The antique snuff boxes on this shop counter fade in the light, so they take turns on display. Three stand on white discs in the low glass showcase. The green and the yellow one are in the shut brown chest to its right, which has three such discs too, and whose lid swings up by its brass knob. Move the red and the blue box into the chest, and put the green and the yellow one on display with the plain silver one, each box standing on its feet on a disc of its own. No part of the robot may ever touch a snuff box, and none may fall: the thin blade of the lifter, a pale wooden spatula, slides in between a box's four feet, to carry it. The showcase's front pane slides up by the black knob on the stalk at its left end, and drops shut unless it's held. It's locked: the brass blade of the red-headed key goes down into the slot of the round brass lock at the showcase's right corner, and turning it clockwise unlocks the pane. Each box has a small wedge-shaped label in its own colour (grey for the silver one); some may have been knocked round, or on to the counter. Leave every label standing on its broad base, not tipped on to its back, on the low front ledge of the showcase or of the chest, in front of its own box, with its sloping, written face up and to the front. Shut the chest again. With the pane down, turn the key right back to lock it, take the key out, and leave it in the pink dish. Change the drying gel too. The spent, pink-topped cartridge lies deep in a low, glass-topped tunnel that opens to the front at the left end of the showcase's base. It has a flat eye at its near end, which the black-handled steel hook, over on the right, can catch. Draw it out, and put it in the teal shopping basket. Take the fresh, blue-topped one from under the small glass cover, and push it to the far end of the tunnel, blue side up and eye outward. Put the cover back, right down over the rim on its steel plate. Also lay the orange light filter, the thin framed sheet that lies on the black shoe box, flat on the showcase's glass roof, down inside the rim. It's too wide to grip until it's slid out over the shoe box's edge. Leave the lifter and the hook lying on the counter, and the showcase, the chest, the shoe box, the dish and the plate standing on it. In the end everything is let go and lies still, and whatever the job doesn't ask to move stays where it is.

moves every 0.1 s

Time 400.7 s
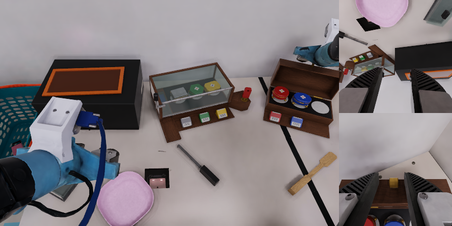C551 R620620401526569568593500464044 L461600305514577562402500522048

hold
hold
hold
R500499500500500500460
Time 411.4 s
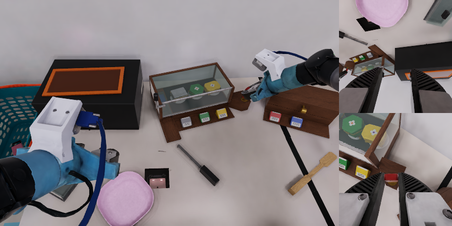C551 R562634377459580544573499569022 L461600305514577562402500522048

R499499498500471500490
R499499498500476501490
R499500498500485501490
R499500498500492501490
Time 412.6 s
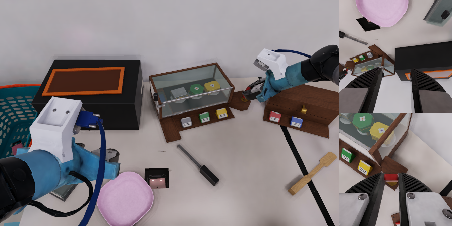C551 R562634377454579540564499577022 L461600305514577562402500522048

hold
hold
R500493499
R500487499
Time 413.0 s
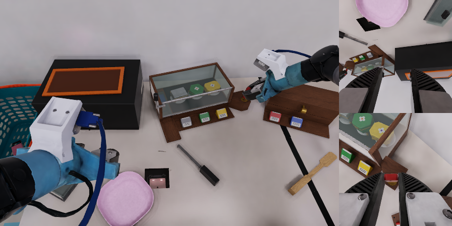C551 R562634377454579540565499576022 L461600305514577562402500522048

R500481499
R500474499
R496461495499500500490
R492452491497502500490
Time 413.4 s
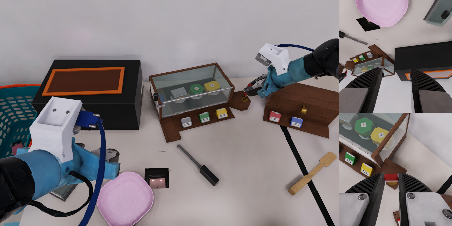C551 R562628377454580539567501575022 L461600305514577562402500522048

R473467474487511501490
R457486458478520502490
R446502448471526503490
R444510443468528503490
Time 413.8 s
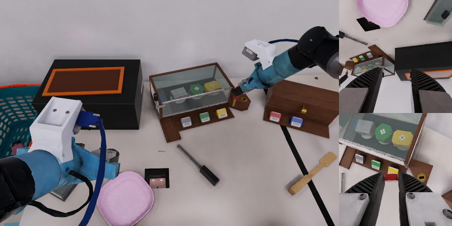C551 R547624365459586529580519557022 L461600305514577562402500522048

R446511443468530502490
R447510443469530502490
R447509444469530502490
R447509444469530502490
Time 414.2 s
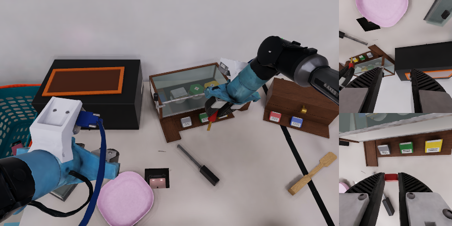C551 R527628348462592510592536517022 L461600305514577562402500522048

R447508444469530502490
R446509444468530502490
R445510443467530502490
R443511443466530503490
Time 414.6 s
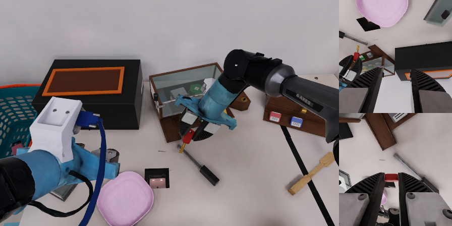C551 R508631331459591493589538474022 L461600305514577562402500522048

R442511442466530503490
R442511443467529503490
R441510444467530503490
R440509447468530504490
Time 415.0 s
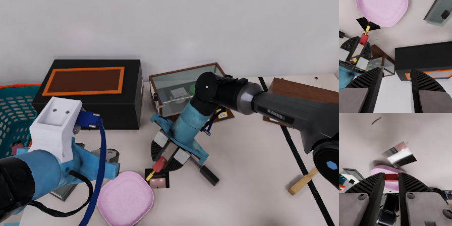C551 R489636312451584475573524436022 L461600305514577562402500522048

R441510450469530504490
R442512452469529504490
R458518466478521503490
R472524480485514502490
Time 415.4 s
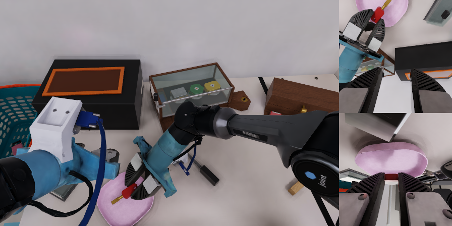C551 R472642298440573468551504414022 L461600305514577562402500522048

R486524492493506501490
R494522500498503501490
R497512501
R498504501
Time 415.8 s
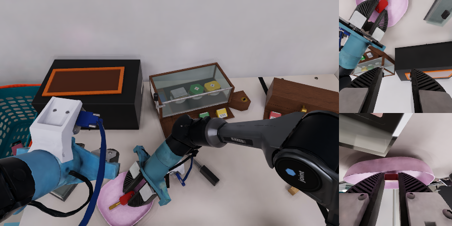C551 R470649298439572468546501411022 L461600305514577562402500522048

R498499500
R498497500
R499498500
hold
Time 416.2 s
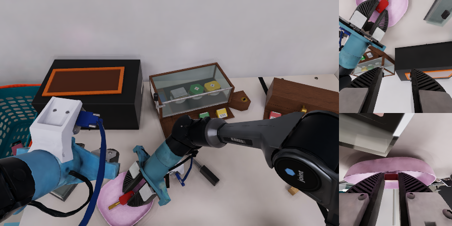C551 R470649298438572469546501411022 L461600305514577562402500522048

hold
R499498499
R499498499
R499498499
hold
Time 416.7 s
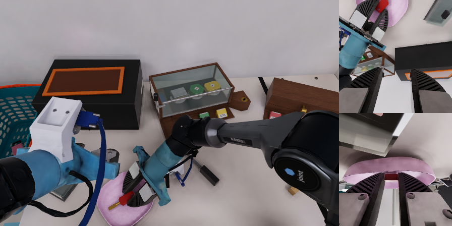C551 R470649297438572468547501412022 L461600305514577562402500522048

hold
hold
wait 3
R500500500500500500515
R500500500500500500515
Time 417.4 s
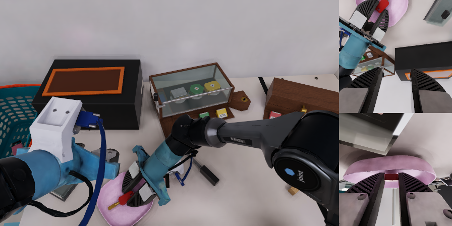C551 R469649297438572468547501412028 L461600305514577562402500522048

R500500500500500500513
hold
hold
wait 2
R501486500 L491502521496492504500
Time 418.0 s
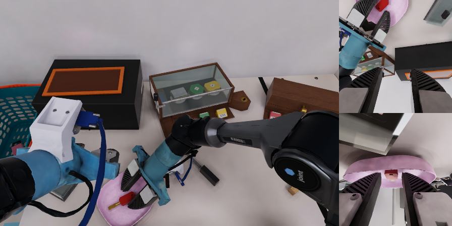C551 R469649297438571468547501412035 L461600306513577562402500521048

R501471500 L483503542492484507500
R501463500 L476505564488481507500
R502462500 L474508575486481506500
R502476499 L473509580487485503500
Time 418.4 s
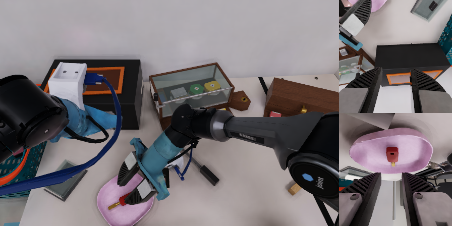C551 R469638297437571468547501411035 L453602327493584553400493499048

R503488499 L473508582490488500500
R503496500 L472508581493493498500
R503498501 L472508581495496497500
R502498501 L473508581499499496500
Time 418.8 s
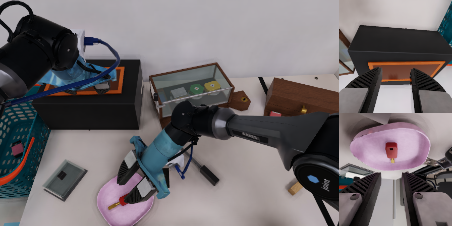C551 R469637297438571467547500411035 L444604356489588546401493489048

R502498501 L474507581502502495500
R501498501 L474507582505504496500
L474505584508506496500
L478509576509507497500
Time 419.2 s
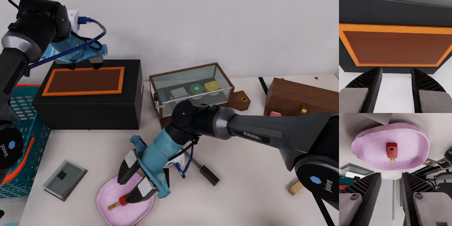C551 R469637297438571468547501412035 L435607383493586551400497492048

L482514568508507498500
L491522545506505498500
L498527527503503498500
L503523512501502498500
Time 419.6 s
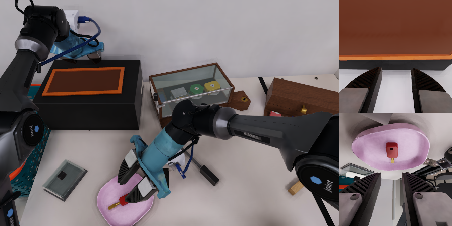C551 R469637298438571468547501412035 L431615398497583555400499496048

L504518507
L503515504
L502514503
L502510503
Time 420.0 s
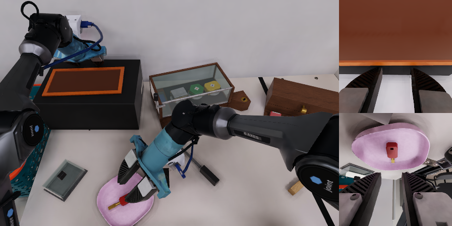C551 R469637298438571468547501412035 L431618399497583556400499497048

L502509501
L502510500
L502510499
L502509499
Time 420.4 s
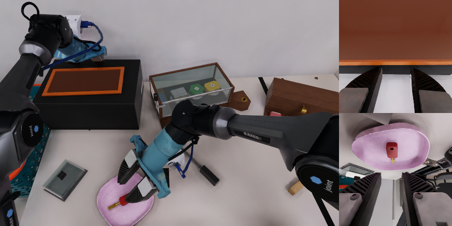C551 R469637298438571468547501412035 L431618399498582557400499497048

L502509499
L502509499
L502508499
L502508499
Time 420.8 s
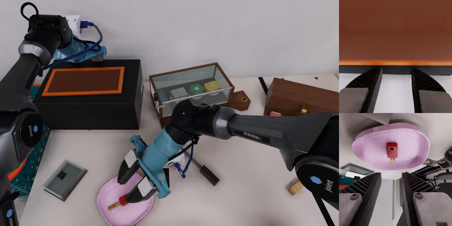C551 R469637298438571468547501412035 L431619399498582557400500496048

L502508499
L502507497499501498500
L502506495499501496500
L502506491496501497500
L503507486493501498500
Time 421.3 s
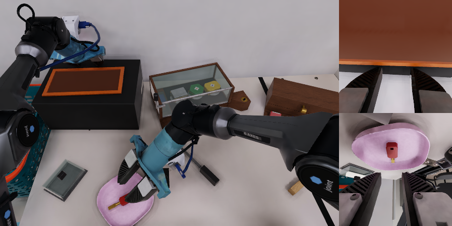C551 R469637298438571468547501412035 L431619399501581558400503496048

L503507481491502499500
L503507477489503500500
L504507471488503500500
L504507468489503500500
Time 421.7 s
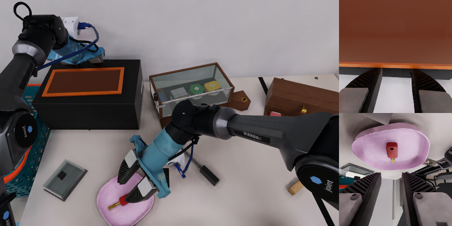C551 R469637298438571468547501412035 L431619396502584554400504498048

L503508466490503500500
L503507465492503500500
L503507466491503500500
L503508467490503500500
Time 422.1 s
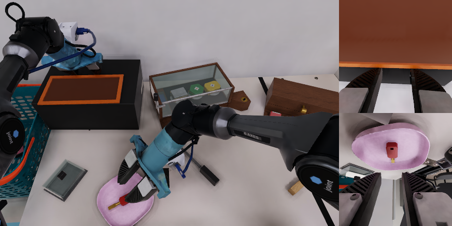C551 R469637298438571468547501412035 L432619387503586550400504500048

L503508468490503500500
L502508468490503500500
L502507474491502500500
L501507481492502500500
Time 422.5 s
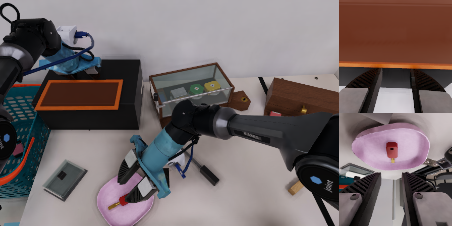C551 R469637298438571468547501412035 L432619382504588547400504501048

L501503489493501502500
L502499495493501503500
L502486496500501504500
L502473499508501504500
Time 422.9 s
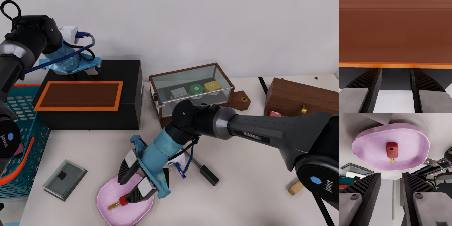C551 R469637298438571468547501412035 L433619381503590544400502503048

L502467499512500503500
L501461500515500502500
L500467502512500501500
L500475503509500501500
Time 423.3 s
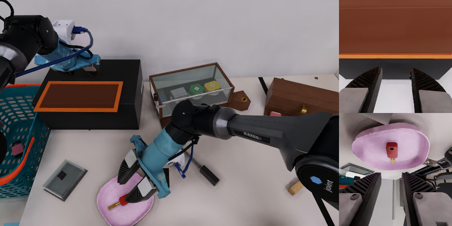C551 R469637298438571468547501412035 L433613380502585552400501503048

L500483503505500501500
L500486502504500501500
L500486502504500501500
L500486502504500501500
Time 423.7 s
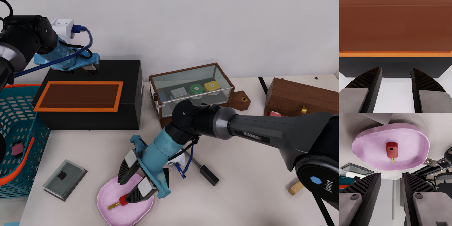C551 R469637298438571468547501412035 L433612381502584554400501503048

L500487501503500501500
L501491501
L501494501
L501496501
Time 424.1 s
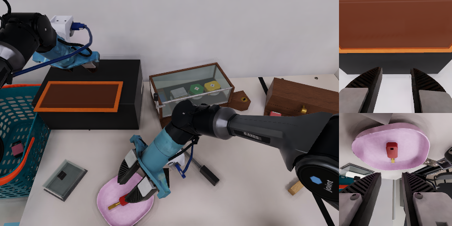C551 R469637298438571468547501412035 L433610381502583555400500503048

L500497501
hold
hold
hold
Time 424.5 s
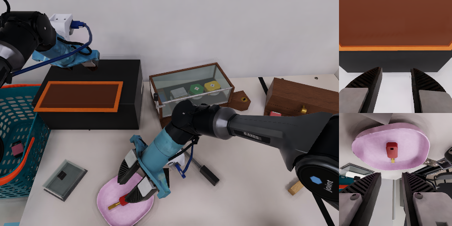C551 R469637298438571468547501412035 L433609381502583556400500503048

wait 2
R506486501502499499500 L500487490500499499500
R512473503505499499500 L500473481
R536464507517496496513 L500470466509490494500
R557463513527493494513 L500474456517481489500
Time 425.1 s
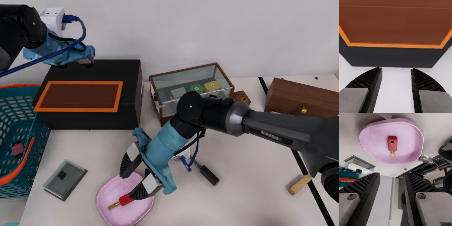C551 R475627298440575474550511414043 L433601374501580560400503497048

R574467517534492492518 L499494459524476483500
R581472517536491490512 L499510468528475479500
R582474517536491489514 L498521475529479475494
R582474517536490488509 L499523476529483471494
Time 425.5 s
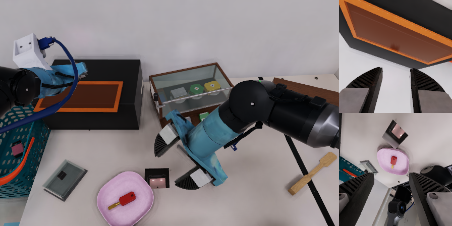C551 R499614303448586502559537429063 L432604361498561579408530475045

R582476518534489486510 L500521477527488466494
R583478517532488484507 L499518477526490462500
R583481517529488481509 L500516477522493458500
R583483516526487479506 L502516477518496456500
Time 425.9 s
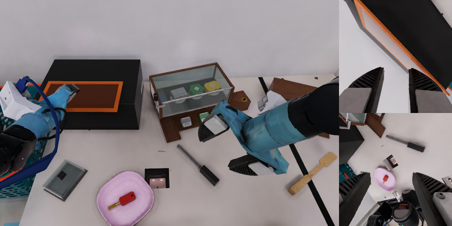C551 R526605307461588527574548452074 L430611353507538592433571476041

R583486516525488476507 L504515477513498455500
R582487516526489474505 L503515478510499455500
R582489516524489471500 L503519481506500455500
R582489516521489468500 L504521484503500457500
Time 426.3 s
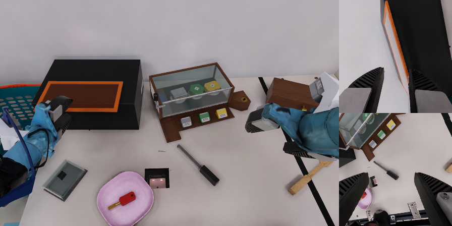C551 R552599312481585548589536473079 L431615347519522596476596483041

R580490515514489467500 L506516499502500468500
R577490514509490467500 L507513513501500480500
R563492511505491473500 L506510521500500491500
R550491510505492479500 L504507525500499496500
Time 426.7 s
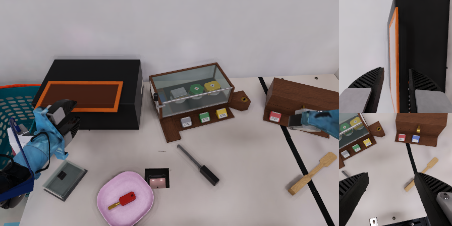C551 R576596314503583555598507483079 L434618350524517595498598483041

R529493508503494487500 L500504518
R512495508503496494500 L498504509
R502496508503498498500 L497505503
R500497507 L497505501
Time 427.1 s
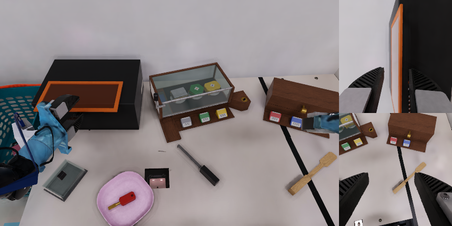C551 R581596314508583556599499487079 L434618353524516596499599483041

R500498507 L497505501
R500498507 L497506501
R500499505 L498504501
R499499503 L499502501
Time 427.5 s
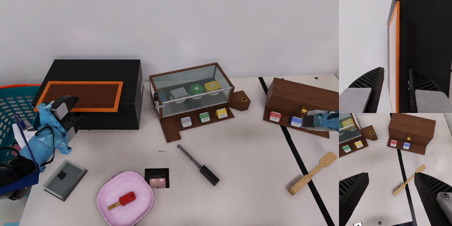C551 R581595316508581558599499488079 L433619353523517596499598482041

hold
hold
hold
hold
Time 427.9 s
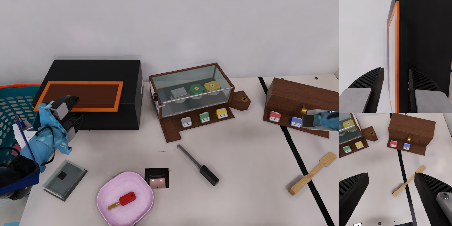C551 R581594316508581558599499488079 L434620353523517596499598482041

L500496500501500500486
L500493500500500500486
L500491501500500500482
L500488501500500500489
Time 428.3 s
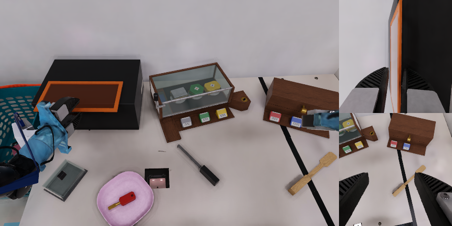C551 R581594316508581558599499488079 L433618354523517596500598483022

L501488501500501500486
L501487500500501500490
L501489500500501500486
L501491500501501500491
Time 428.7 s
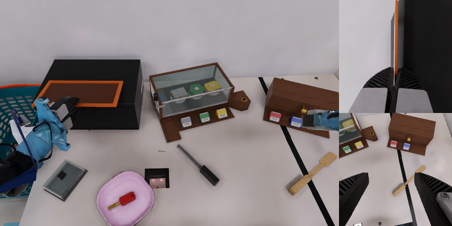C551 R581594316508581558599499488080 L433615354523517596500599483004

L500494499
L500499498
L500498499
L500498499
L500498499
